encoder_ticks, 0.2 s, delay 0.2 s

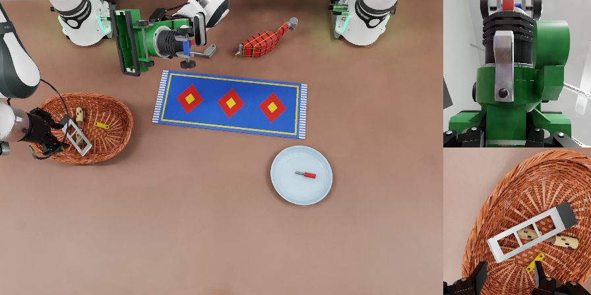R joints -33 13 34 -125 3 125 68, 494 -478 142, -21 15 -97, -91 -39 13, 60. L joints -82 45 0 -101 136 75 137, 308 -181 356, 72 -33 61, -66 -7 75, 41. Camera 844 27 1039, -33 -2 -94, -2 100 -2
1671,2201,2438,621,2083,3468,2820,60,1113,2557,2047,897,3598,2904,3606,41

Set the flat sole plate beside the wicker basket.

1610,2140,2461,539,2145,3513,2510,60,1113,2557,2047,897,3598,2904,3606,1
